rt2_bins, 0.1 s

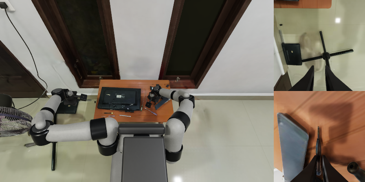R 459 -151 18, 2 -27 -96, 58 79 -21, 9. L 322 463 223, 1 0 -100, -100 0 -1, 17. Camera -192 20 1191, 54 0 -84, 1 -100 1

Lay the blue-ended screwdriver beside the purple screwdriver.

0 128 128 128 128 128 128 255 128 128 128 128 128 128 205
